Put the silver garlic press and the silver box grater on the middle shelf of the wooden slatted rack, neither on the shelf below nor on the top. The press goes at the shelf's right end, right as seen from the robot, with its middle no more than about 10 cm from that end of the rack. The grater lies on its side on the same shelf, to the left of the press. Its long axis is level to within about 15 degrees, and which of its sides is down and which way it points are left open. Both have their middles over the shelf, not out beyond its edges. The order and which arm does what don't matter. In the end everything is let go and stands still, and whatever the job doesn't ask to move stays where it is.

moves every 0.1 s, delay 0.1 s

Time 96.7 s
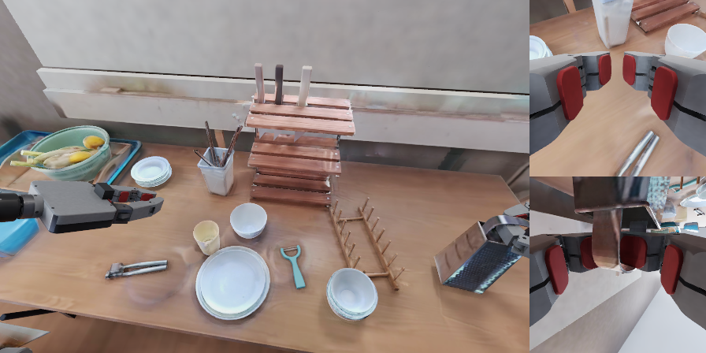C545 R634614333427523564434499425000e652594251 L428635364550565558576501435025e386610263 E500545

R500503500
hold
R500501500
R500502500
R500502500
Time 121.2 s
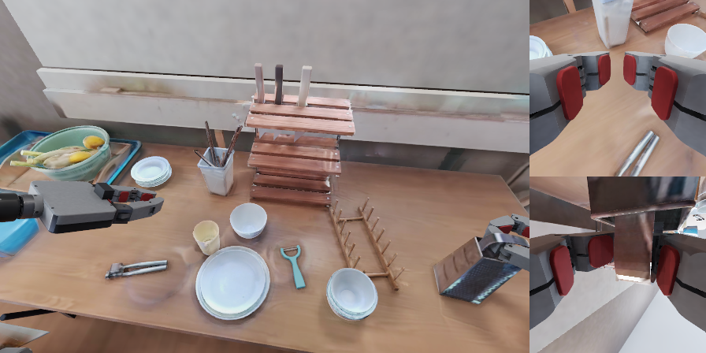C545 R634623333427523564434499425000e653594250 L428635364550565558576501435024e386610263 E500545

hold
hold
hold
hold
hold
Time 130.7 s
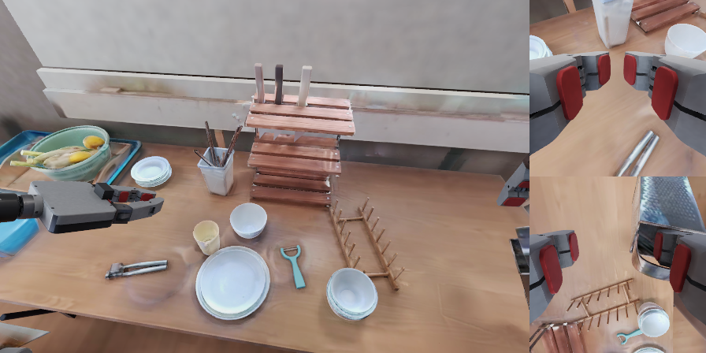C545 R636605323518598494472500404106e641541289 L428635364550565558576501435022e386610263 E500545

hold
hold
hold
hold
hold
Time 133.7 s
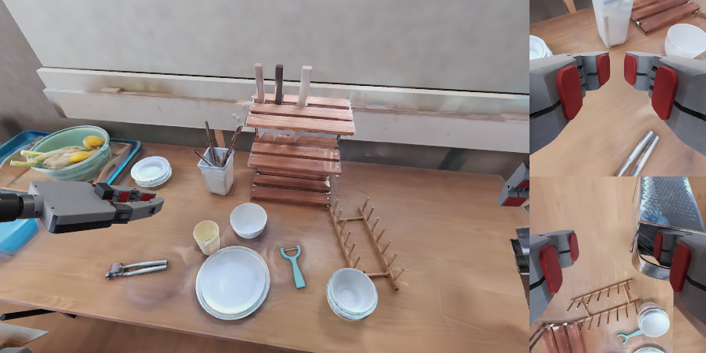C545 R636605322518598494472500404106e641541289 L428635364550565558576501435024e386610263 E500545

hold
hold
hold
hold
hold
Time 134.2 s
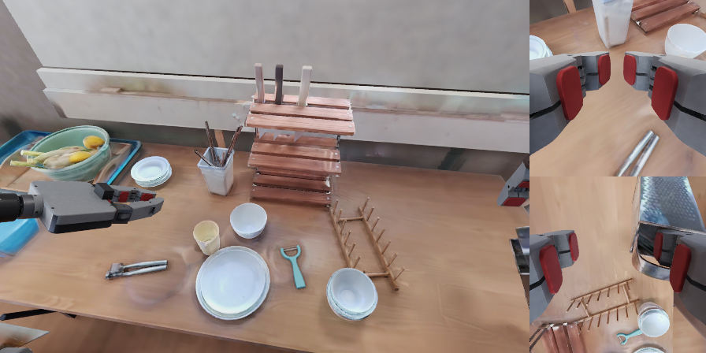C545 R636605322518598494472500404106e641541289 L428635364550565558576501435022e386610263 E500545

hold
hold
hold
hold
hold
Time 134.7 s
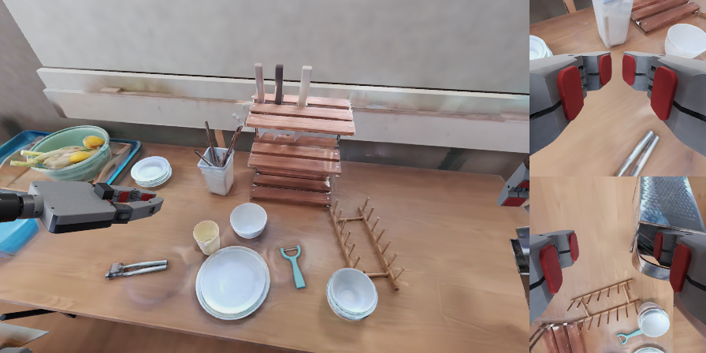C545 R636605322518598494472500404106e641541289 L428635364550565558576501435023e386610263 E500545

hold
hold
hold
hold
hold
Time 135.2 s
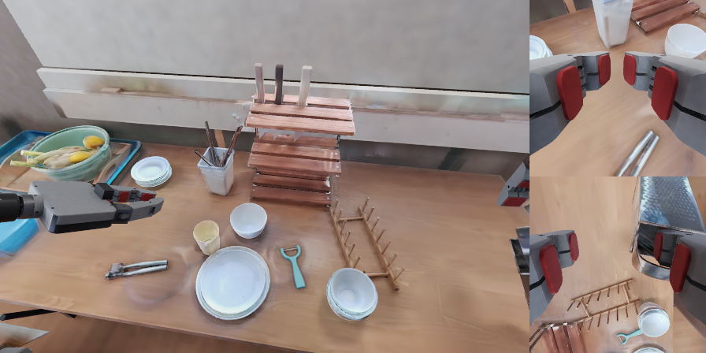C545 R636605322518598494472500404106e641541289 L428635364550565558576501435024e386610263 E500545

hold
hold
hold
hold
hold
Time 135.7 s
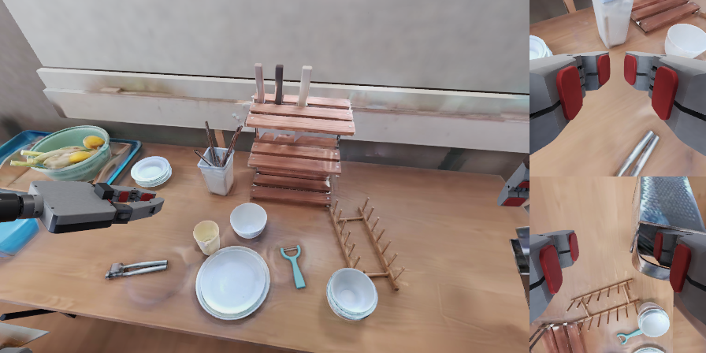C545 R636605322518598494472500404106e641541289 L428635364550565558576501435023e386610263 E500545

hold
hold
R500501501
R500502502
R500506504
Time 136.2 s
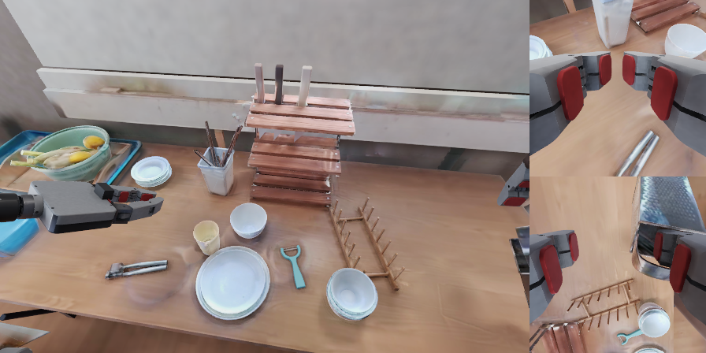C545 R636606323519598495472500404106e641542289 L428635364550565558576501435022e386610263 E500545

R500508505
R500510506
R500512507
R500509505
R500509505
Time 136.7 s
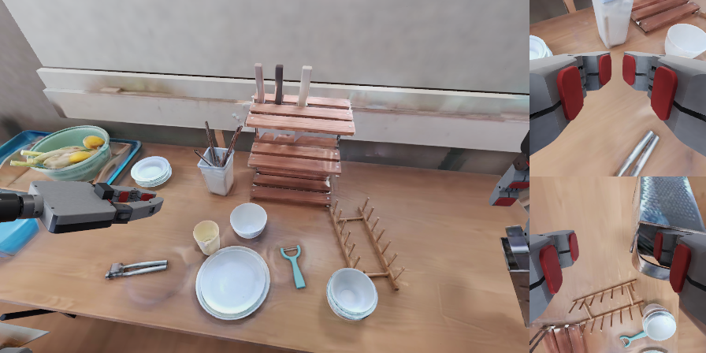C545 R636610326519598495472500404106e641544290 L428635364550565558576501435024e386610263 E500545

R500511506
R500510505
R500509506
R500511507
R500509506
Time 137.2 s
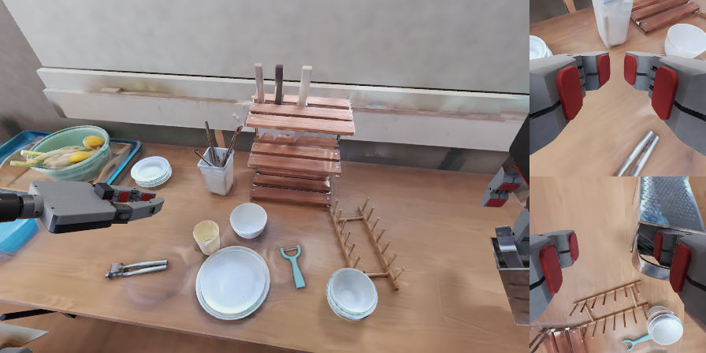C545 R636616330519598495473500404106e640546290 L428635364550565558576501435024e386610263 E500545

R500509507
R500510509
R500508507
R500507508
R499507510
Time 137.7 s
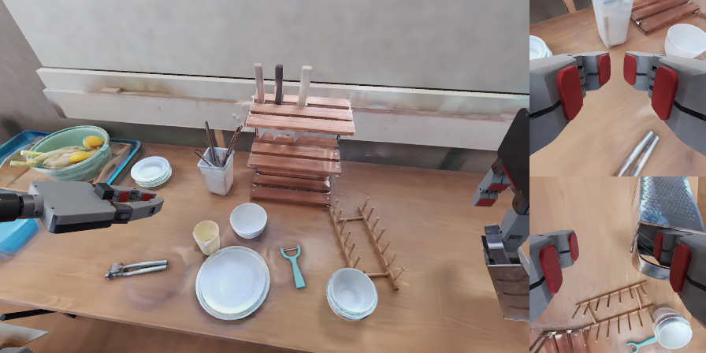C545 R636620334519598495473500404106e638547292 L428635364550565558576501435022e386610263 E500545

R499506508
R500506509
R500506510
R499505510
R500505509
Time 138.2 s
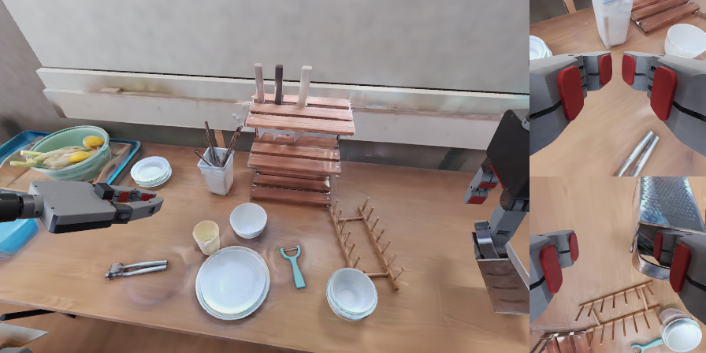C545 R636623339519598494473500404106e635547294 L428635364550565558576501435024e386610263 E500545

R500504508
R499504507
R499504507
R500503505
R500502504
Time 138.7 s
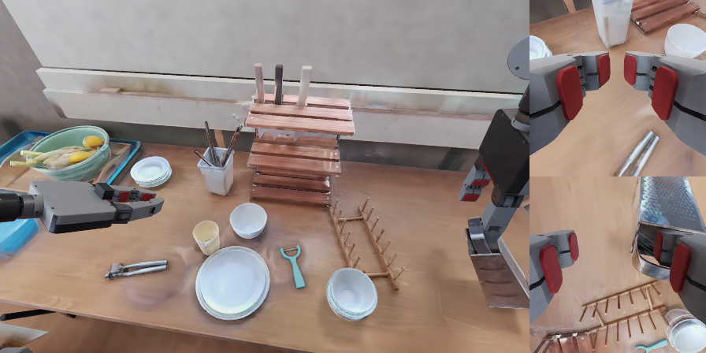C545 R635625342518598494473500404106e632547295 L428635364550565558576501435024e386610263 E500545

R500502504
R500503505
R500503504
R500502504
R500502504
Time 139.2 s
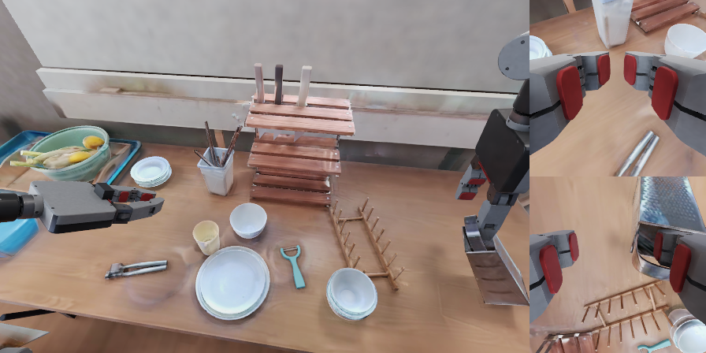C545 R635626344519598494473499404106e630546296 L428635364550565558576501435022e386610263 E500545

R500501503
R500501502
R500501502
R500501502
R500501503
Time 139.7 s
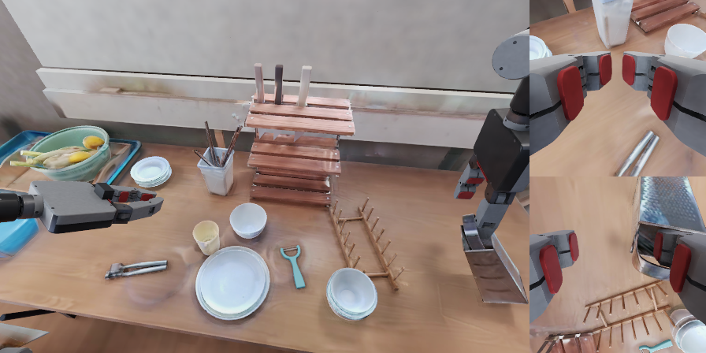C545 R635627346519598494472500404106e628546296 L428635364550565558576501435023e386610263 E500545

R500502503
R500502502
R500501502
R500501502
R500501502
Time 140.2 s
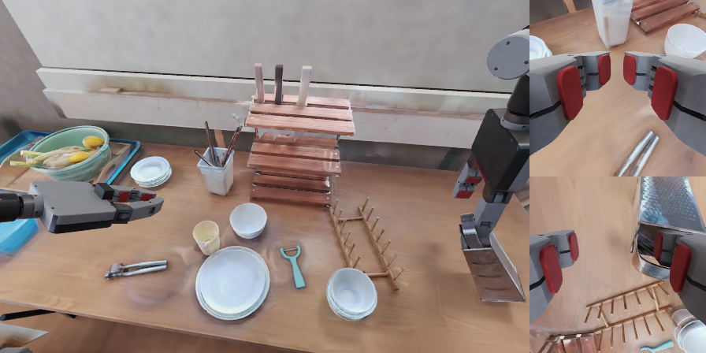C545 R635627347519598494472500404106e627545297 L428635364550565558576501435024e386610263 E500545

R500501502
R500501502
R500501502
R500501502
hold
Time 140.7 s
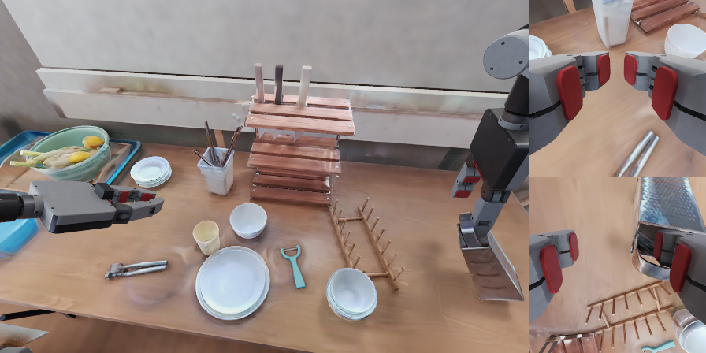C545 R635628348519598494472500404106e626545297 L428635364550565558576501435023e386610263 E500545

hold
hold
hold
hold
hold
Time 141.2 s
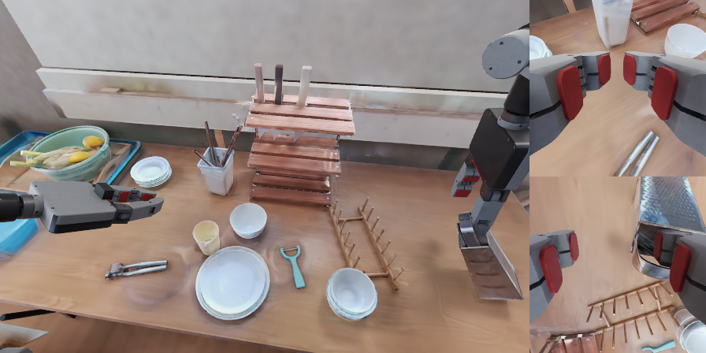C545 R635628348519598494473500404106e625544297 L428635364550565558576501435022e386610263 E500545

hold
hold
hold
hold
hold
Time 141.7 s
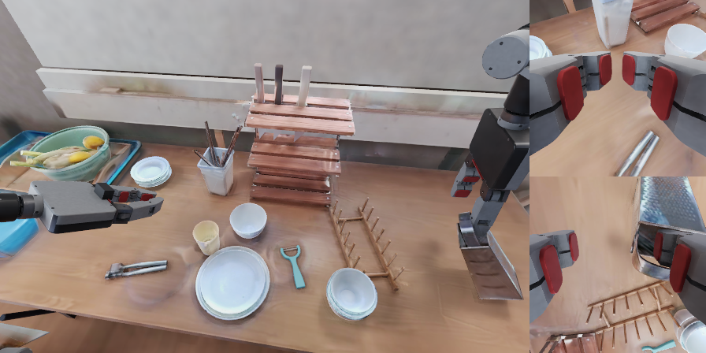C545 R635628348519598494473500404106e625544297 L428635364550565558576501435024e386610263 E500545

R500502500
R500503500
R500502500
R500502500
R500503500
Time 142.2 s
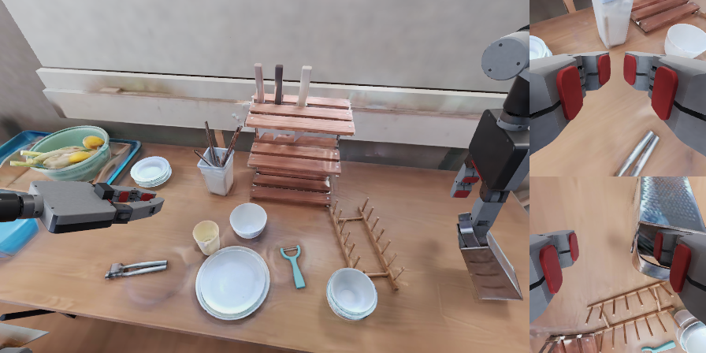C545 R635629348519598494473500404106e625545297 L428635364550565558576501435024e386610263 E500545

R500502500
R501502500
R500502500
R500502500
R500503500
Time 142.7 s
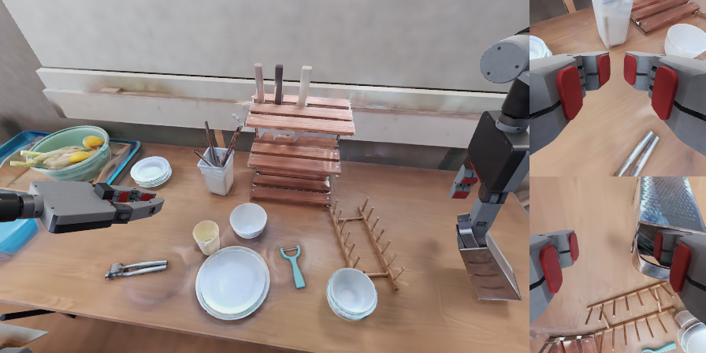C545 R635630348519598494473500404106e626546297 L428635364550565558576501435022e386610263 E500545

R500503500
hold
R500502500
R500503500
R500503500
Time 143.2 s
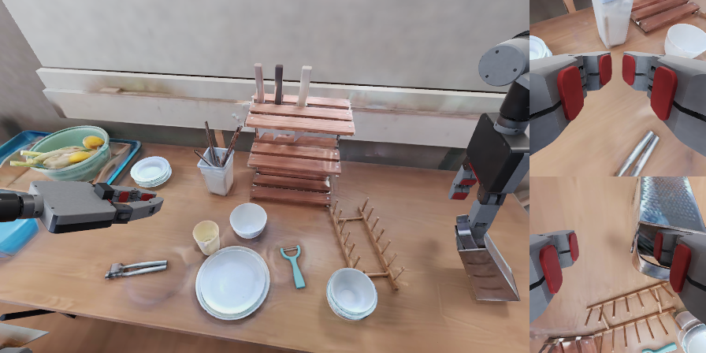C545 R635631348519598494473500404106e626547297 L428635364550565558576501435023e386610263 E500545

R500502500
R500503500
hold
hold
R500502500
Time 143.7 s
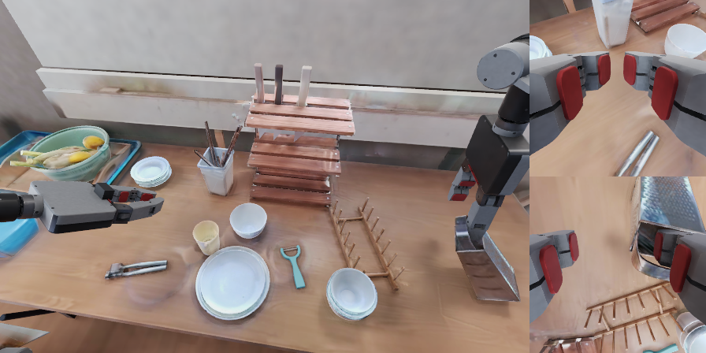C545 R635632348519598494472500404106e626548297 L428635364550565558576501435024e386610263 E500545

R500503500e501507500
R500503500
R499503500
hold
hold
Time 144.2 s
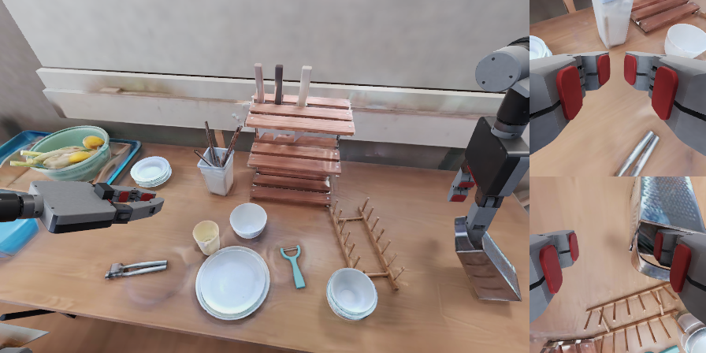C545 R635633348519598494472500404106e626549297 L428635364550565558576501435022e386610263 E500545

hold
hold
hold
hold
hold
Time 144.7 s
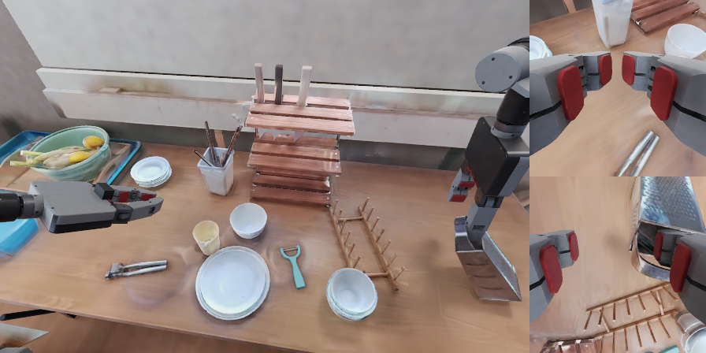C545 R635633348519598494472500404106e626549297 L428635364550565558576501435024e386610263 E500545

hold
hold
hold
hold
hold
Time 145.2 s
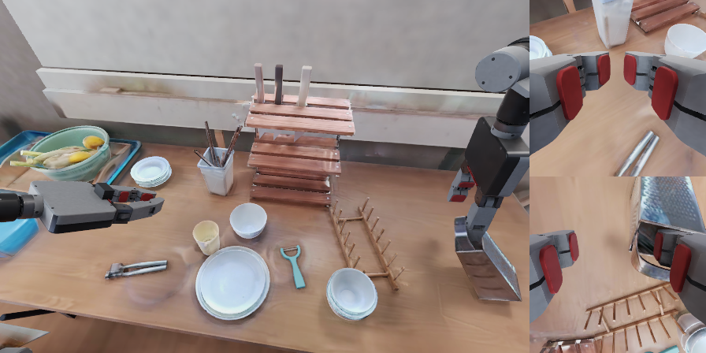C545 R635633348519598494472500404106e626549297 L428635364550565558576501435024e386610263 E500545

hold
hold
hold
hold
hold
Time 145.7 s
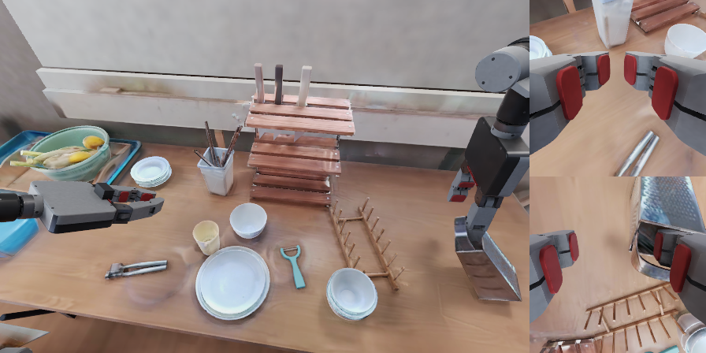C545 R635633348519598494472500404106e626549297 L428635364550565558576501435024e386610263 E500545

hold
hold
hold
hold
hold
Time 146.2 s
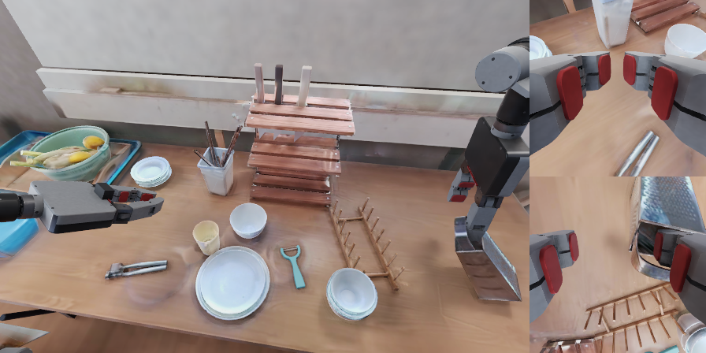C545 R635633348519598494472500404106e626549297 L428635364550565558576501435022e386610263 E500545

hold
hold
hold
hold
hold
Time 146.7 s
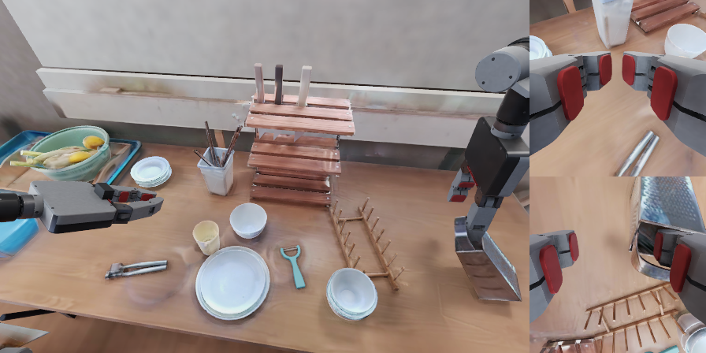C545 R635633348519598494472500404106e626549297 L428635364550565558576501435023e386610263 E500545

hold
hold
hold
hold
hold
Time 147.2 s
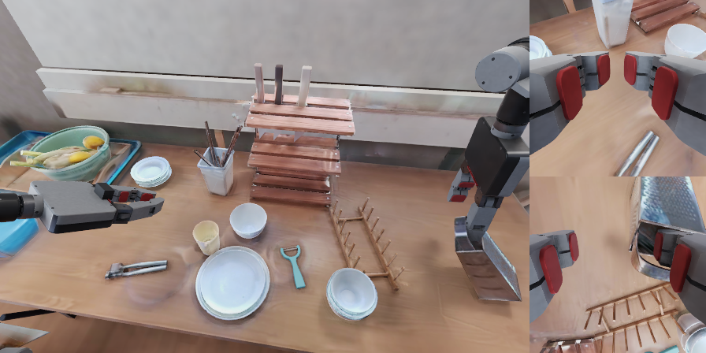C545 R635633348519598494472500404106e626549297 L428635364550565558576501435024e386610263 E500545

hold
hold
hold
hold
hold
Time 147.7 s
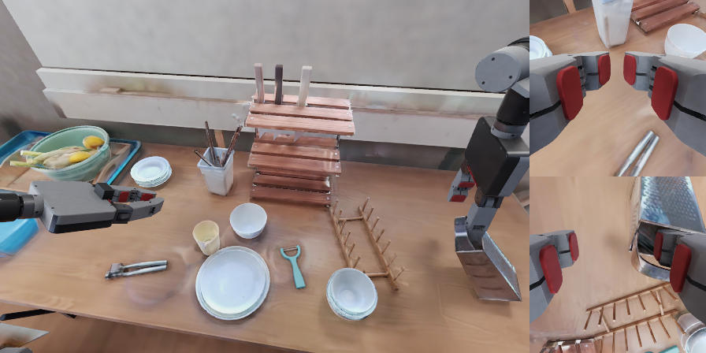C545 R635633348519598494472500404106e626549297 L428635364550565558576501435022e386610263 E500545

hold
hold
hold
hold
hold
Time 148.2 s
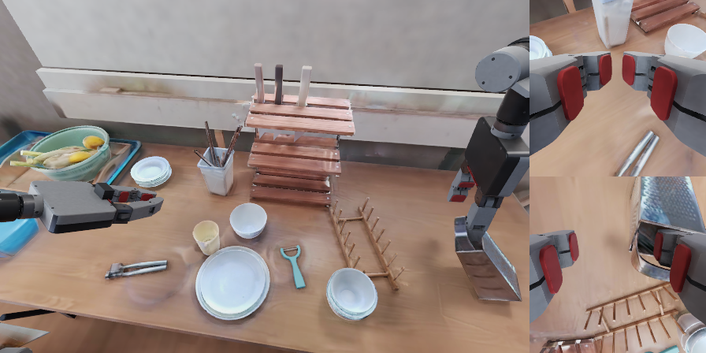C545 R635633348519598494472500404106e626549297 L428635364550565558576501435024e386610263 E500545

hold
hold
hold
hold
hold
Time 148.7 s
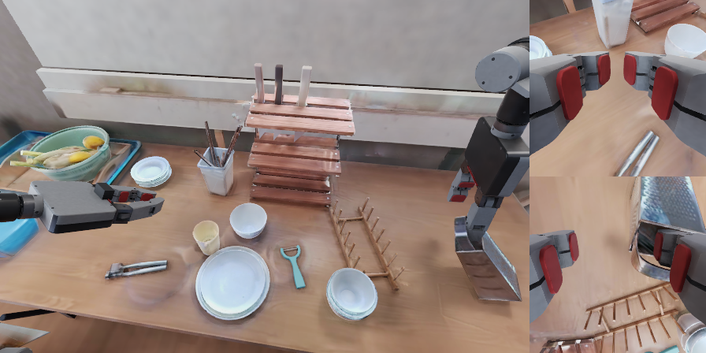C545 R635633348519598494472500404106e626549297 L428635364550565558576501435024e386610263 E500545

hold
hold
hold
hold
hold
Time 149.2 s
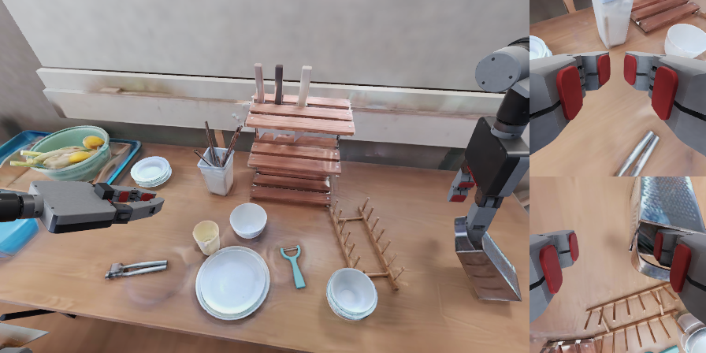C545 R635633348519598494472500404106e626549297 L428635364550565558576501435022e386610263 E500545

hold
hold
hold
hold
hold
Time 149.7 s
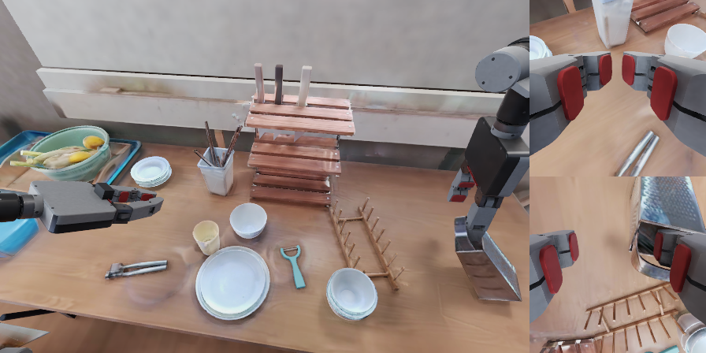C545 R635633348519598494472500404106e626549297 L428635364550565558576501435024e386610263 E500545

hold
hold
hold
hold
hold
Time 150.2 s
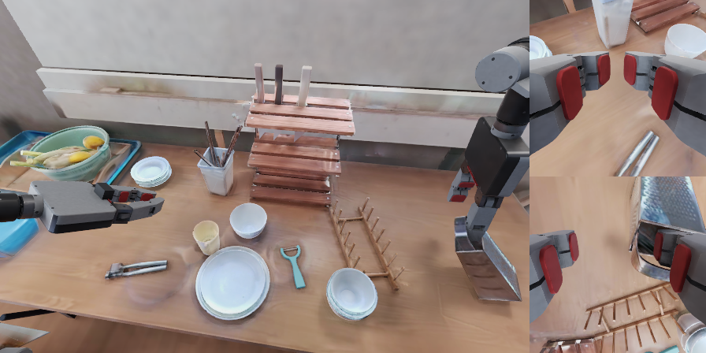C545 R635633348519598494472500404106e626549297 L428635364550565558576501435024e386610263 E500545

hold
hold
hold
hold
hold
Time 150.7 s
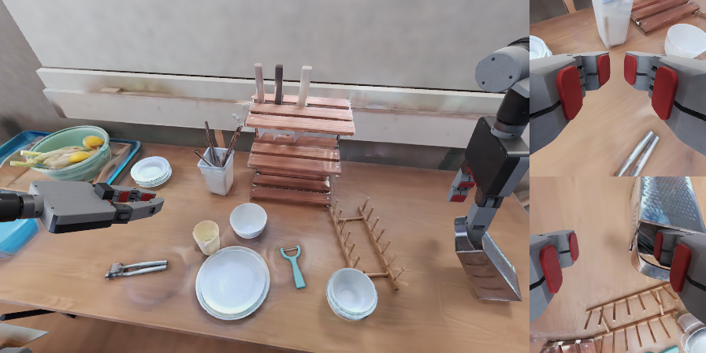C545 R635633348519598494472500404106e626549297 L428635364550565558576501435023e386610263 E500545

hold
hold
hold
hold
hold
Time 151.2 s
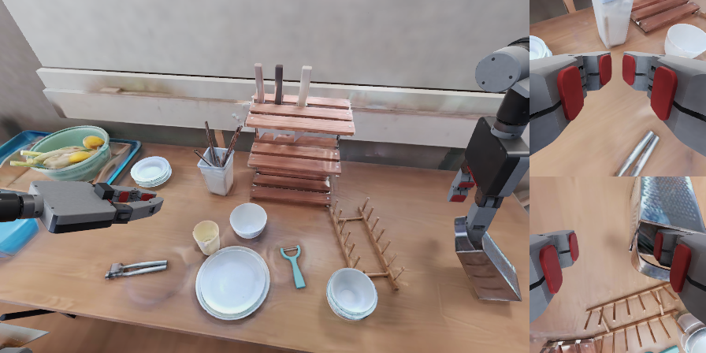C545 R635633348519598494472500404106e626549297 L428635364550565558576501435023e386610263 E500545

hold
hold
hold
hold
hold
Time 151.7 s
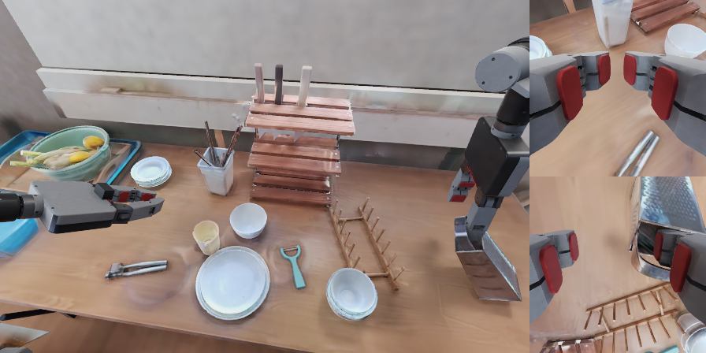C545 R635633348519598494472500404106e626549297 L428635364550565558576501435024e386610263 E500545

hold
hold
hold
hold
hold
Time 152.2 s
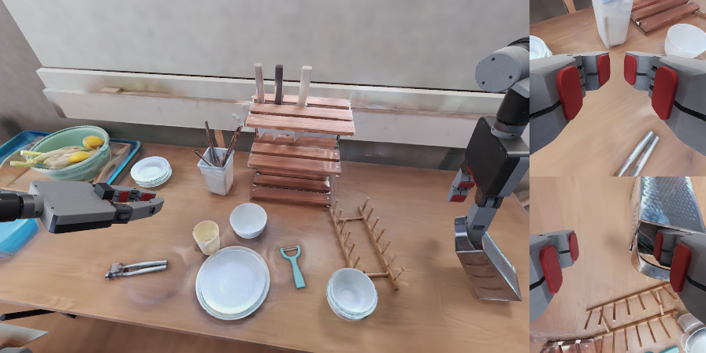C545 R635633348519598494472500404106e626549297 L428635364550565558576501435024e386610263 E500545

hold
hold
hold
hold
hold
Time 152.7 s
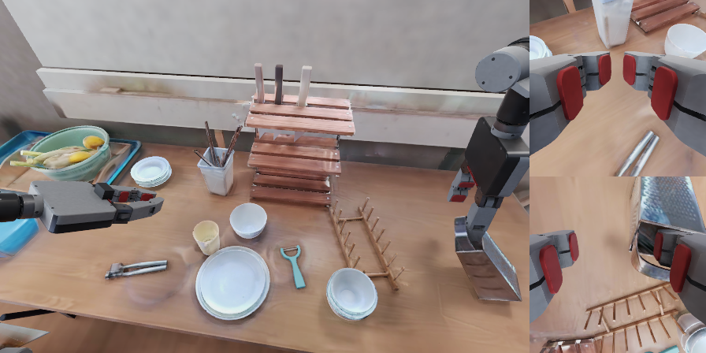C545 R635633348519598494472500404106e626549297 L428635364550565558576501435022e386610263 E500545

hold
hold
hold
hold
hold
